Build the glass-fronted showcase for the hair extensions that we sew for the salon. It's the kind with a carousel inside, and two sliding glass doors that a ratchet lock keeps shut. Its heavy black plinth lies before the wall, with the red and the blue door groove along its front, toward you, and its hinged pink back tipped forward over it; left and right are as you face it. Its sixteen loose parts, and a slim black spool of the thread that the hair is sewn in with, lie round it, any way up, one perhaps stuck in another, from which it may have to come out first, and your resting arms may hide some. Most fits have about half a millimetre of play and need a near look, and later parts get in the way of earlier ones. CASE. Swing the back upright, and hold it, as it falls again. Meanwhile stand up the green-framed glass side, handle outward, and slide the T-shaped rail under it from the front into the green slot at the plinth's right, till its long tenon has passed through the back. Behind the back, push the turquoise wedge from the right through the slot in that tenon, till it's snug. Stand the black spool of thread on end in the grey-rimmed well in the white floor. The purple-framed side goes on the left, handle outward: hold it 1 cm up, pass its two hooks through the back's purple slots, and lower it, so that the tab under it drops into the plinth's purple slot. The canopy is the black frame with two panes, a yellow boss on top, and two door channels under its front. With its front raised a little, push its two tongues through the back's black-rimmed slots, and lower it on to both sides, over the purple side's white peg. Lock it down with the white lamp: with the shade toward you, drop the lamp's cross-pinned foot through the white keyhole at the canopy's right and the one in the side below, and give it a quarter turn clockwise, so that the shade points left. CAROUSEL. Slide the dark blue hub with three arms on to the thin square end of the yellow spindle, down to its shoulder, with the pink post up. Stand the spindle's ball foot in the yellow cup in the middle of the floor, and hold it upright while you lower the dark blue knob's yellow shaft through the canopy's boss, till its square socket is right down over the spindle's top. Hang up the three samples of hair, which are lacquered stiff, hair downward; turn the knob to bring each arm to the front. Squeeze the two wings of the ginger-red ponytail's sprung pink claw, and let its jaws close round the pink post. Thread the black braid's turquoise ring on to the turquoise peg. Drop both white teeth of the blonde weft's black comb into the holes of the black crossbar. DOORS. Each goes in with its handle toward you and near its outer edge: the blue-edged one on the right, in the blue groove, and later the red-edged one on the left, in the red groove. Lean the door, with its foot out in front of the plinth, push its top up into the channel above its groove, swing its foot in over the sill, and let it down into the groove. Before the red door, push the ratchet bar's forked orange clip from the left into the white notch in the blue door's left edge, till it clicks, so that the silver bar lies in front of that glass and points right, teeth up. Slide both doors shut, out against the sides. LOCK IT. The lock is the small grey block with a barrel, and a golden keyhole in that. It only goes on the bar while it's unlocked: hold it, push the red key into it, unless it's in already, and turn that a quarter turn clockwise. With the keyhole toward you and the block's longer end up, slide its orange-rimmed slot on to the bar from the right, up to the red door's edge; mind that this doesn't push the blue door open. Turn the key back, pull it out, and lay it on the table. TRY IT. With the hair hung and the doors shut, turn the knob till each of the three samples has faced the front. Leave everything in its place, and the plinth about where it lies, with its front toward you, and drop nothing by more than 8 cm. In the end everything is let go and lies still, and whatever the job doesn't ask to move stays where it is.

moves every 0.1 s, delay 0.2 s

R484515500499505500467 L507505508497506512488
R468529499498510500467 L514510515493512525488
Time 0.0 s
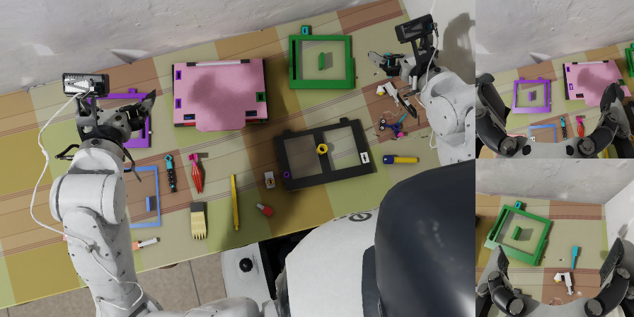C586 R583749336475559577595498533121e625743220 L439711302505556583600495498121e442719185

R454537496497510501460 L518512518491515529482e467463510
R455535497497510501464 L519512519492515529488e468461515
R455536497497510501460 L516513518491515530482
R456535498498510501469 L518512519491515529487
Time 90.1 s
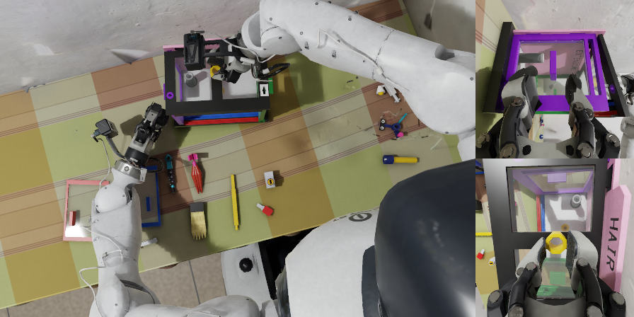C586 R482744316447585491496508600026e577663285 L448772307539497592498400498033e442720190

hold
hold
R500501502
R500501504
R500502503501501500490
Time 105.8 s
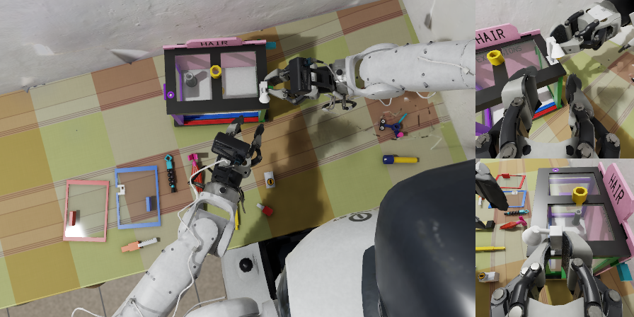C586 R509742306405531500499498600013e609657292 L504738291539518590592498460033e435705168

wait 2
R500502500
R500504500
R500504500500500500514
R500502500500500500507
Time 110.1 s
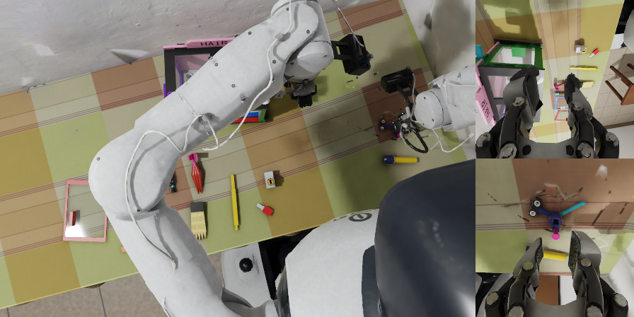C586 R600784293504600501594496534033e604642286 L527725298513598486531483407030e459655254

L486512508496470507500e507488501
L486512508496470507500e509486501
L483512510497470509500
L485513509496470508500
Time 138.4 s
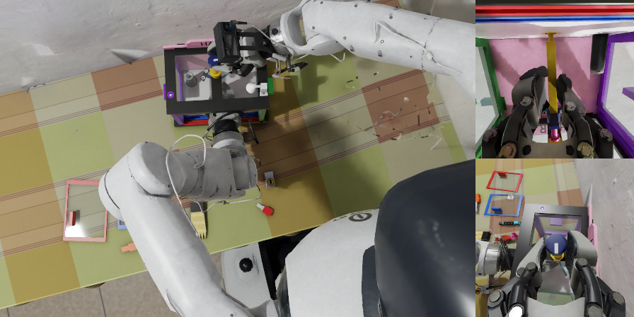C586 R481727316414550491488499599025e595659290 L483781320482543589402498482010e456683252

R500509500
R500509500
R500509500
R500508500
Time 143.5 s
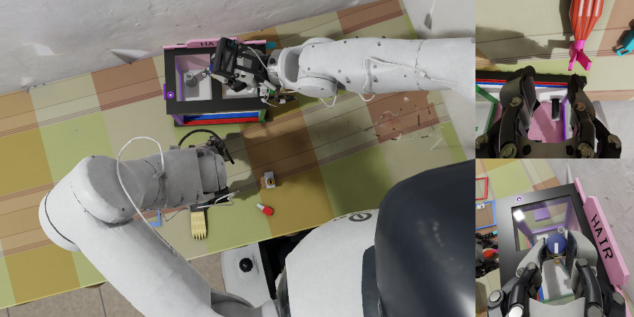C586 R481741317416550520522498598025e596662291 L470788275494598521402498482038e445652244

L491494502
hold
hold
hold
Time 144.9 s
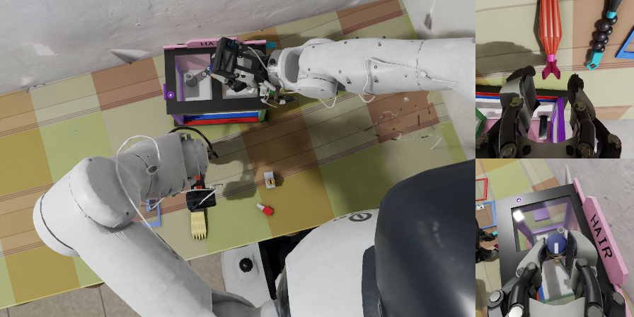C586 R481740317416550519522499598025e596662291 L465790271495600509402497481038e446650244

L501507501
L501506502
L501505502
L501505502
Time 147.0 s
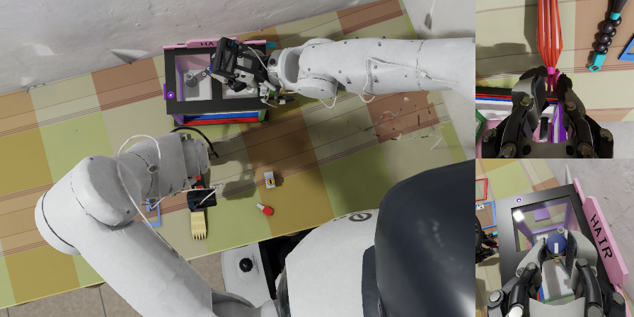C586 R481740317416550519522499598025e596662291 L466787273496599513402498482011e445649242

L508483509524506500490
L509486507525507499490
L509486508527507500490
L508488506527506500490
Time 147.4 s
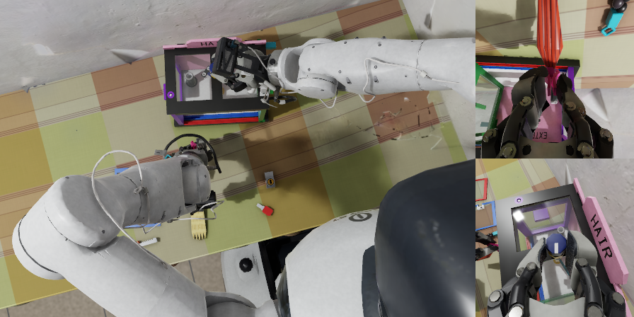C586 R481740317416550519522499598025e596662291 L469778280499588547400503492011e439648236

L509490505527507500490
L508491505527507500490
L507492506527506500490
L506493509525505501490
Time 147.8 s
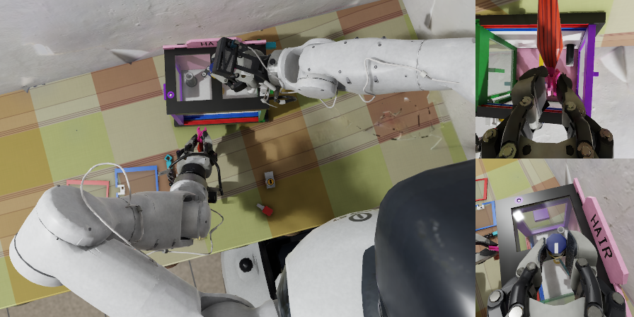C586 R481740317416550519522499598025e596662291 L474770286507559580400504505011e435659233

L506495511522505500490
L506497515518504500490
L506499518515503500490e500531494
L507500522512502499490e500526494
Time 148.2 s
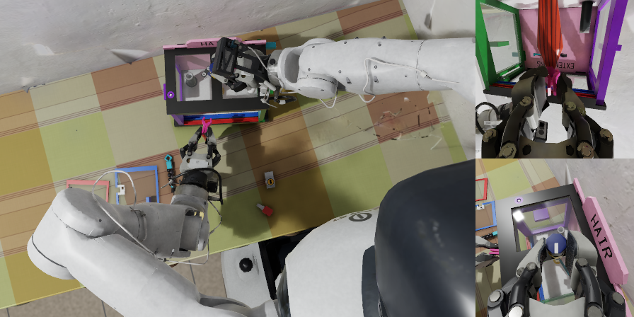C586 R481740317416550519522499598025e596662291 L477766292513529595401501513011e433674233

L502502524509499499490
L505501526508500499490
L505502526507500499490
L503502515503500500490
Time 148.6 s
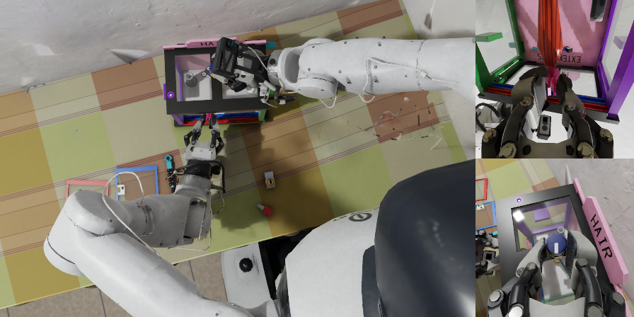C586 R481740317416550519522499598025e596662291 L480765302515514598401501515011e435683233

L501501505e499504497
Le497502495
hold
hold
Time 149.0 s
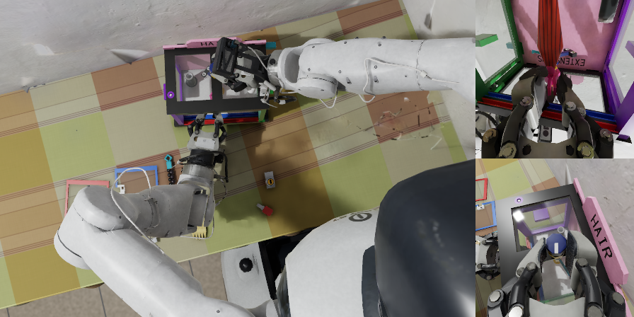C586 R481740317416550519522499598025e596662291 L481765306515512598401500515011e437686234

hold
L501500502501498500490
L502499505501496500490
L504499507
L504499507
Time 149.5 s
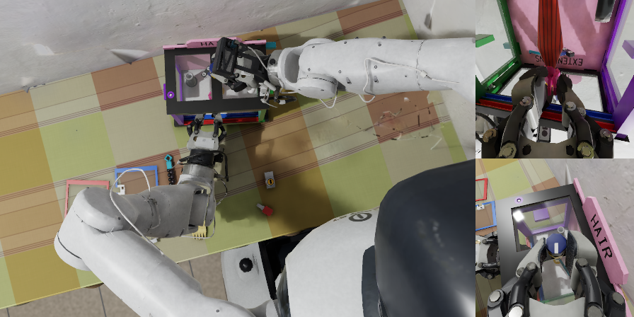C586 R481740317416550519522499598025e596662291 L480765307512511599401500512011e436687233

L502500505e498503496
L501500505e498504495
L499500505
L500500505
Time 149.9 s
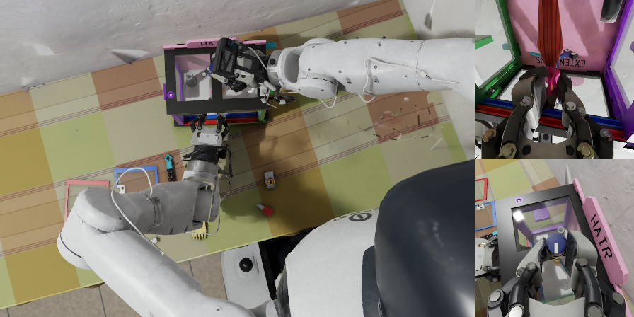C586 R481740317416550519522499598025e596662291 L481765309512511599401500512011e437688233

L501500503
L502500501
hold
hold
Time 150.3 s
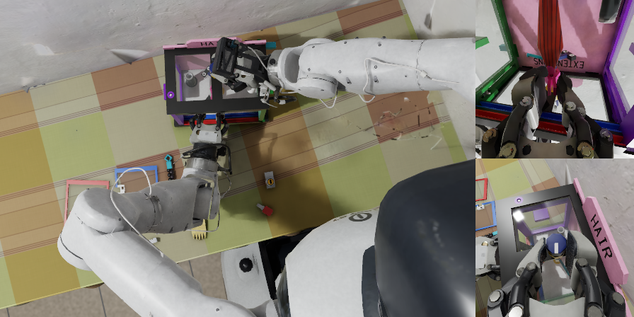C586 R481740317416550519522499598025e596662291 L482765310512511599401500512011e437688233

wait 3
L500500501
L501500501
L500500501500500499514
hold
hold
L500500500500500500491
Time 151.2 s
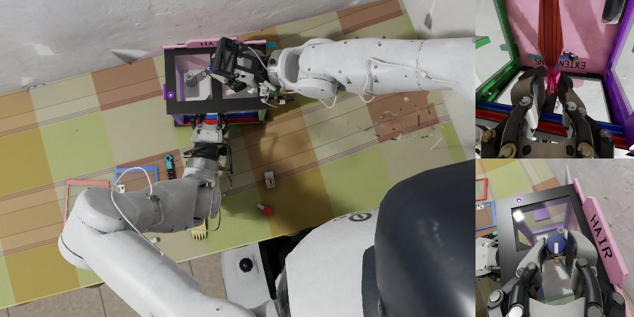C586 R481740317416550519522499598025e596662291 L482765311512511599401501512022e437688233

L500500500500500500489
L500500500500500500493
hold
hold
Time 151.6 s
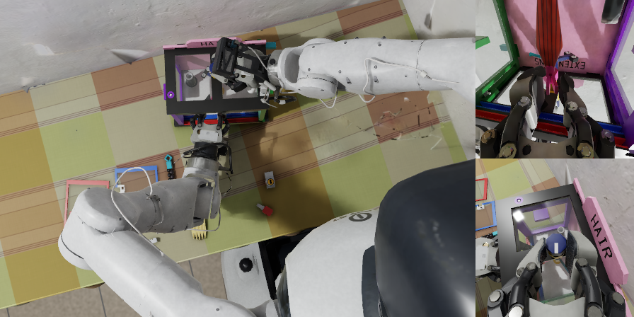C586 R481740317416550519522499598025e596662291 L482765311512511599401501512015e437688233

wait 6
L500500500500500500504
hold
hold
hold
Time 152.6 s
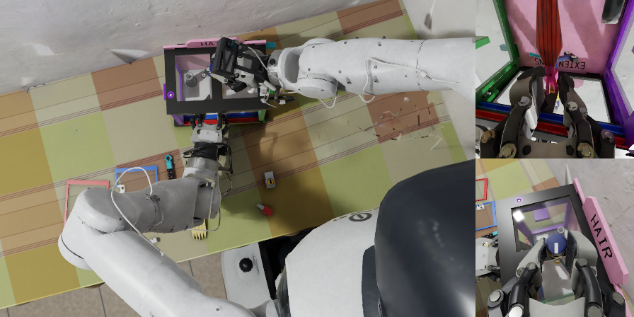C586 R481740317416550519522499598025e596662291 L482765311512511599401501512018e437688233

hold
hold
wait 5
L500500500500500500513
L500500500500500500513
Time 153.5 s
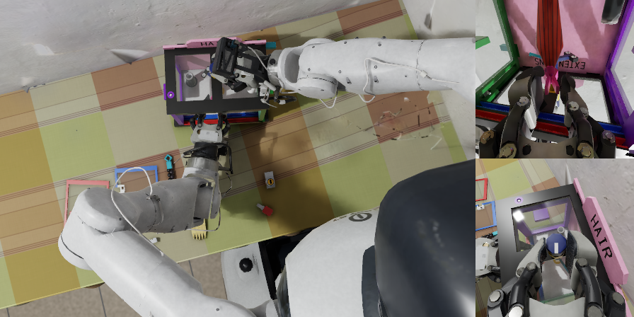C586 R481740317416550519522499598025e596662291 L482765311512511599401501512019e437688233

L500500500500500500508
hold
hold
hold
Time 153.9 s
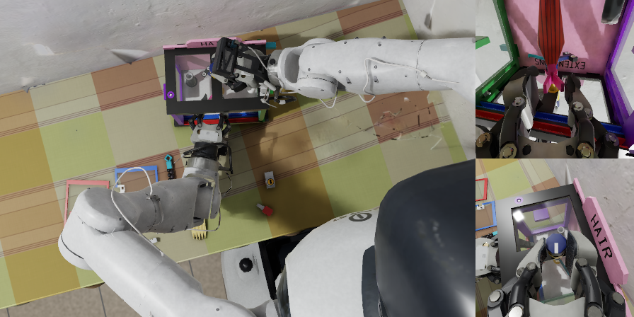C586 R481740317416550519522499598025e596662291 L482765311512511599401501512031e437688233

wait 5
L498499490500500500508
L497498479499500500508
L494502466491500501505
L493503459485500502500
L490504463480499501500
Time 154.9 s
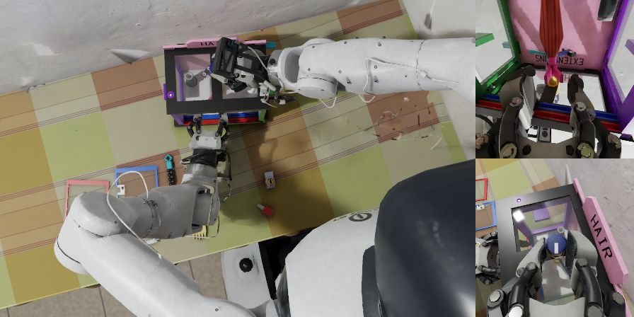C586 R481740317416550519522499598025e596662291 L481766303512516598401501512039e434684230

L488507470476498500500
R500500500500507500490 L485506479474497499500
R501500501500514500490 L484506483474497498500e500450500
R500499500500516500490 L483505486474497499496e505451502
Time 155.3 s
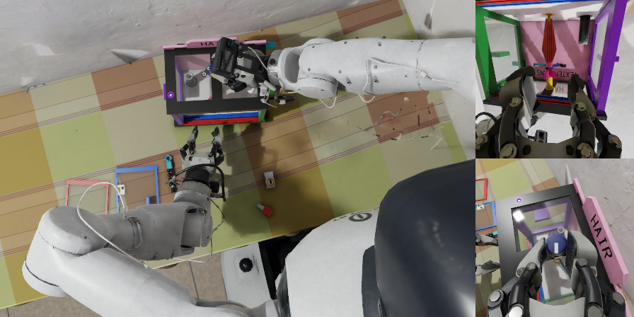C586 R481741317417550523526499597025e595662291 L475772288509550586400503509039e429670226

R500500500500516500490 L484507486472498500500
R500500500500516501490 L483506487472497499495
R500500500499516501490 L483506488473497499500
R500500500499516500490 L481507489473497500500
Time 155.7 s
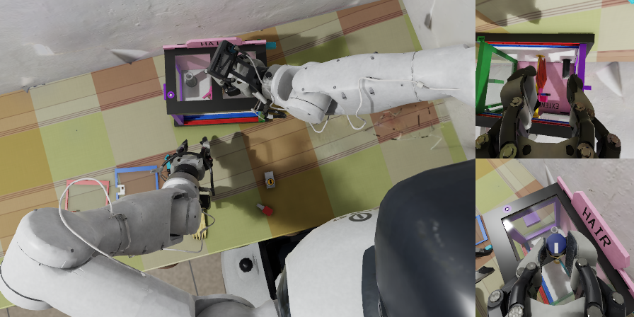C586 R481740317425550543549499587025e594664291 L468778279507582556400508501035e431653227

R500500500500516500490 L481508489472497500500
R500501500500516500490 L481508490473497500500
R500501500500516500490 L481509490473497499500
R499501499500509500514e487502496 L481511487472497499500
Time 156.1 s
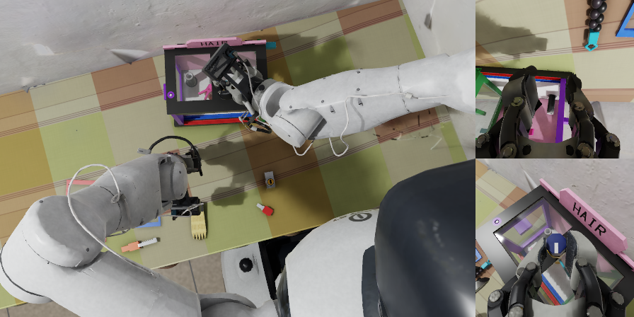C586 R481740318437550560568499573025e590667290 L461782270506598517401507492034e438646232

R499502499499502500511e492492497 L481511487472497500500
R500500501500499500509 L482512487472497500500
R501500502 L482513487472497499500
R501501501499489495500 L488509494484498500500
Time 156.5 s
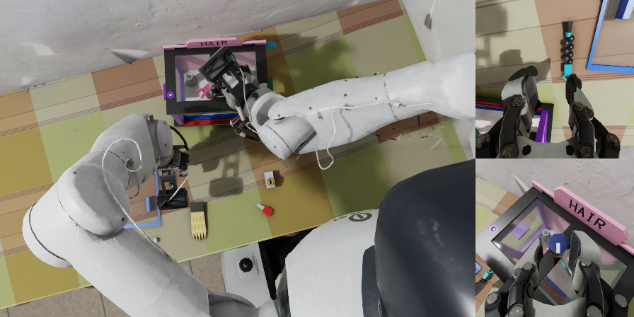C586 R481740318442550564574500568035e587667289 L454786262507596473401503485034e444651242

R500502500497478490500e502460494 L495506501497500501500
R503498504498475488500e501459492
R503497504499475488500
R503498505498476489500
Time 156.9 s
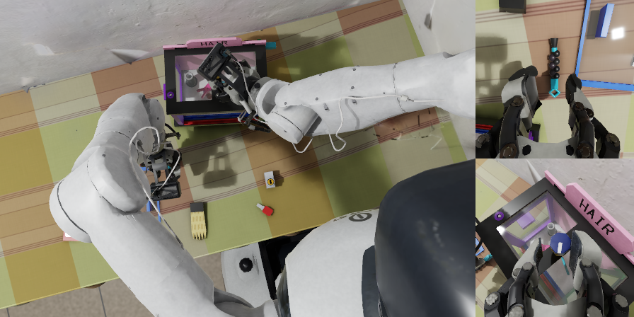C586 R480741316433560544553497585036e587659288 L451788260508592460401501483034e447658247

R502498505497476489500
R502499505497475488500
R501499505498475489500
R500500506500487494465
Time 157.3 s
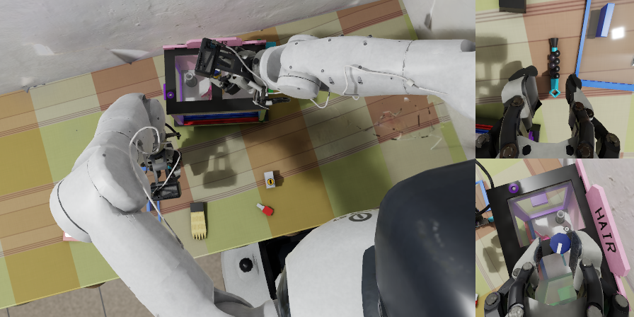C586 R481741315433573513515497599036e586653286 L451788260508592461401501483034e448658247

R500502505500499499465
R501503500500500499475
R501503500500500499476
R501503500500500500476
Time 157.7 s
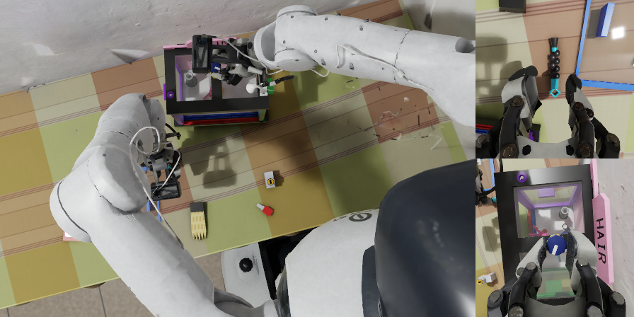C586 R481740316436576505504496600025e583654286 L451788260508592461401501483034e448658247

R501503500
R501503500
R501503500
R501503500
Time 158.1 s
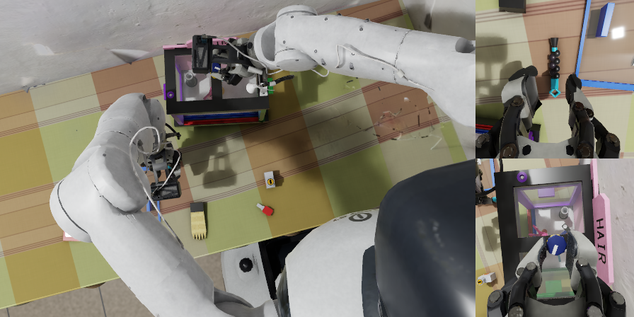C586 R481740316435576505504496600025e583654286 L451788260508592461401501484034e447658247

R501503500
R501503500
R501503500
R501503500
R501503500
R501503500
R501503500
R501503500
R501503500
R501503500
R501503500
R502503500499508499490 L500509503503500500500
R502503501499513499490 L499516505506500499500
R502503500500509499490 L499512502504499499500
R502503500500511500490 L497510502
R502503501500514500490 L498510504502500500500
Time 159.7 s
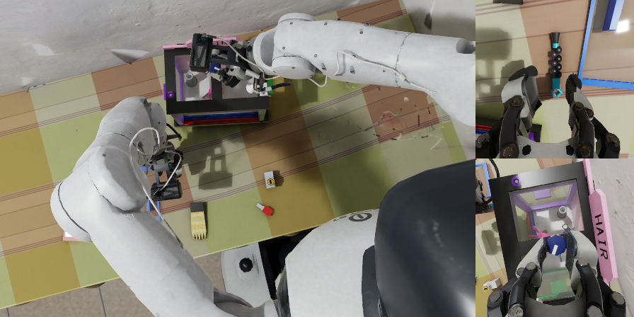C586 R480741317437576512516497599025e584652285 L451793261508593465401503484034e447660247

R502503500500509499490 L499508503
R502503500500507499490 L499506502
R502503500500508499490 L499506503
R502503500500508499490 L499506502
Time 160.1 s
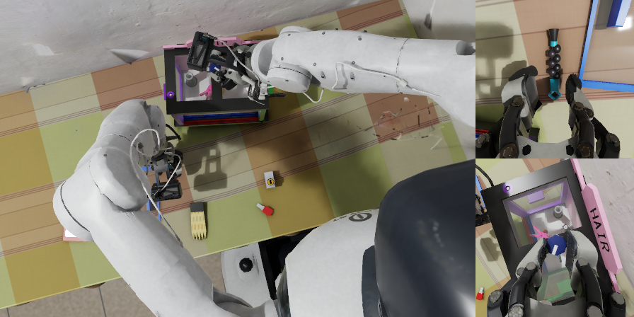C586 R480741317440576523532497595025e584651285 L451796263508594467401503484034e447663247

R502503500500507499490 L499506502
R502503500500504500490 L499504501
R502503500500509500490 L500503501
R502503501499515499490 L500502502
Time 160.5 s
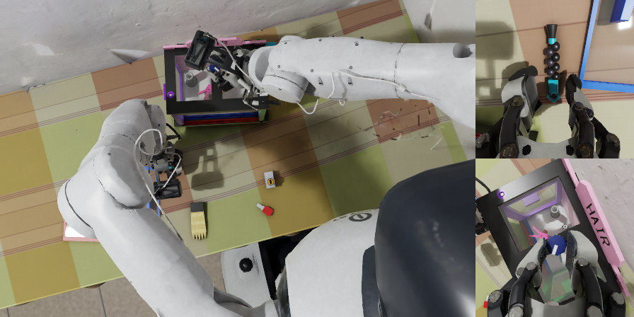C586 R480741317442576528540496592025e583651284 L450798263508594467401503484034e447665248

R502503500500516499490 L500503502
R502503500500516500490 L499503501
R502503500500516500490
R502503500499516499490
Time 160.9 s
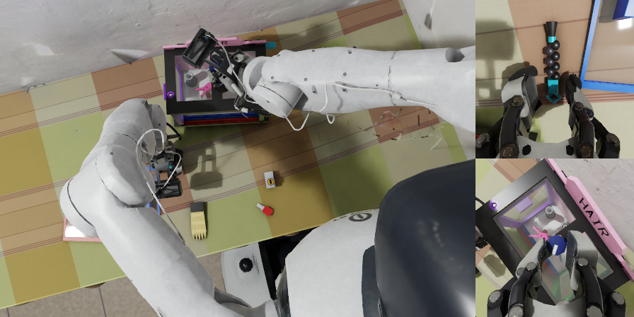C586 R481741318450576541560497580025e581652283 L450799264508594467401503484034e448666248

R502503500499516499490
R501503500499517500490e491514500
R501503499500510500520e496510501 L500500501500499500467
R500503499499502500520 L500500500500499500467
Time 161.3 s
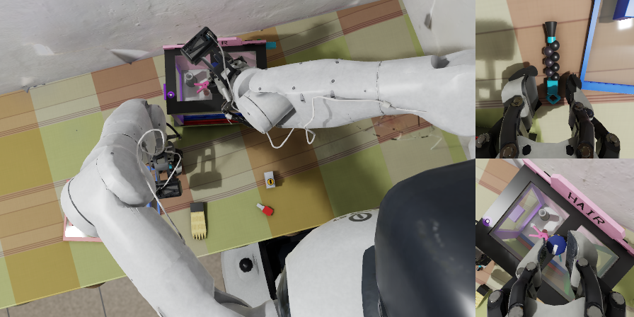C586 R481741318462576552578496563025e578654283 L450800264508594467401503484034e448667248

R500502499499500500516 L500500500500500500481
L500500500500500500487
L500500500500500500487
L500500500500500500487
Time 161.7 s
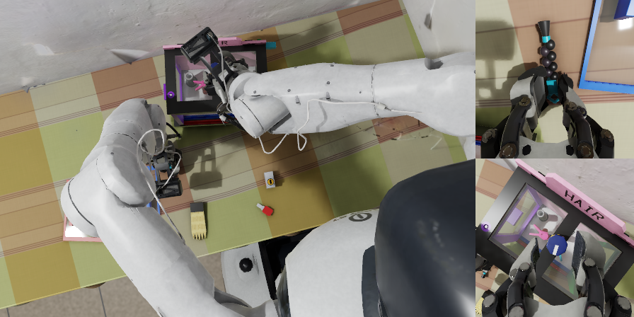C586 R481741318463576553579497561044e577655283 L450800264509594467401503484014e447666248

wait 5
R500500500500487500500 L501486496
R499500499500475500500 L502473492
R505499505501474499500 L504471498506501501490
R504499504501473499500 L508475503512502501490
R504499504501473499500 L515480509520503500490
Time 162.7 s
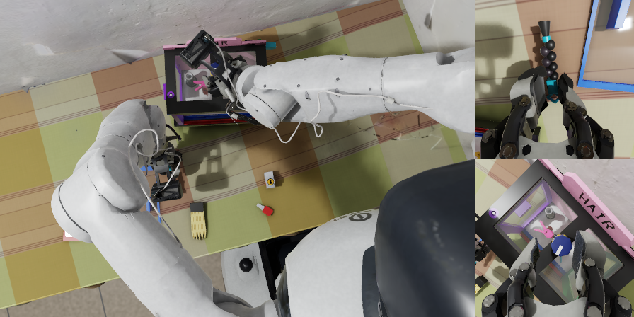C586 R480742316446577535553498585044e581653284 L452791263507596473401503485014e445657244

R504498505502474500500 L518485516526504501490
R503498505502474500500 L522488517528504500490
R502500505501474499500 L523489518529505500490
R502501505500474499500 L523490517529505500490
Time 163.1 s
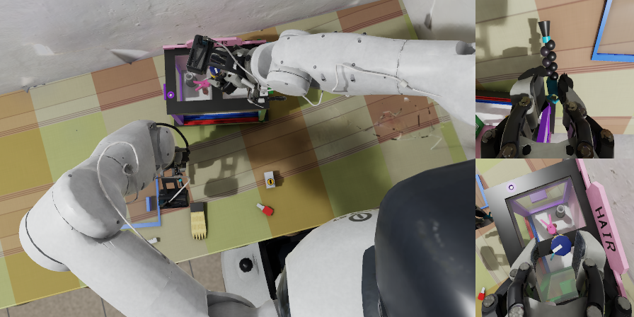C586 R480741315437576514518497598044e584653285 L458786271506600506400506492013e440648237

R501501504501473500500 L523490516529505500490
R500502504501486500500 L523491515529504500490
R499502504 L523493515529504500490
L523493515529505500490
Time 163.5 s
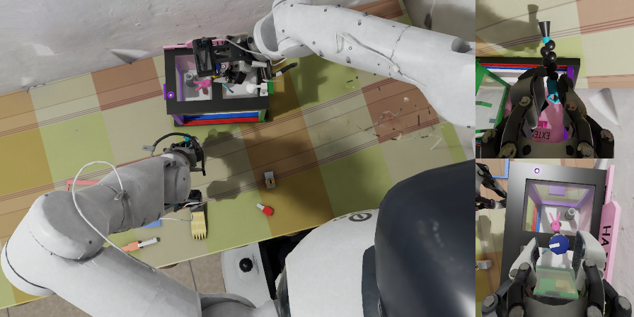C586 R481741316436576493484497599044e582658286 L467781282507586550400506504013e435651231

L523494515529505501490
R500500500500500500460 L520496515525504500490
R500500500500500500460 L517498516522503500490
R500500500500500500470 L511500514515502500490
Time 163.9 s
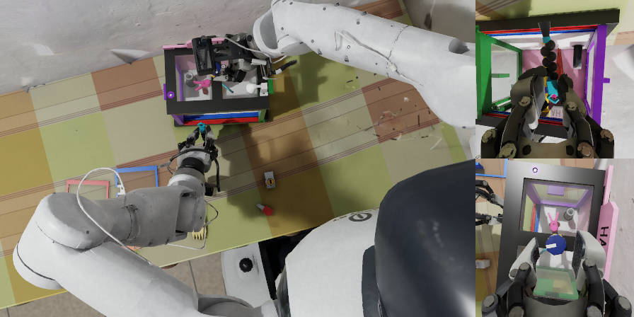C586 R481741316436576492484497599030e582659286 L476775292512557581401503513013e433665232

R500500500500500500476 L508502510508501499490
R500500501500507500476 L504500512507501499490
R500500501500515500476 L504500513506501500490
R501500501501518500490 L503500514505500500490
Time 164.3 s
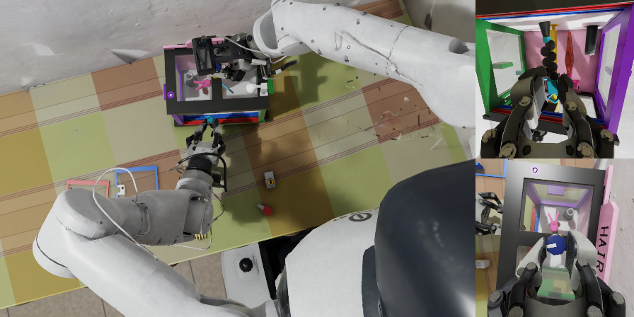C586 R481741316436576495489497599025e582658286 L480774298514542590401501515013e434675233

R501500501501518499490 L503500514504500499490
R501500501500517499490 L502500514504500499490e508507509
R501500501500517500490 L502500514505500499490e508507509
R502500501500517500490 L502500508
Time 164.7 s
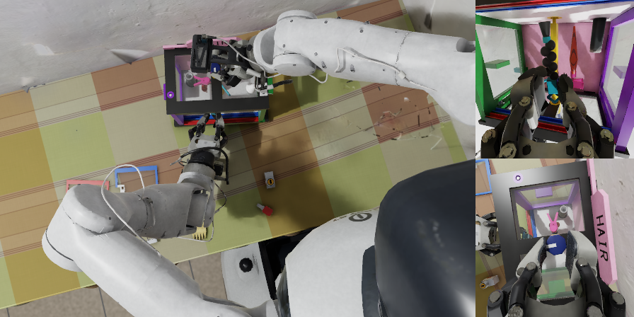C586 R481741317437577512516497599025e584653286 L481774303514536592401501515013e436679235

R502500501500517500490 L500501502
R501500501500518500490
R501500500501518500490
R501500500501517500490
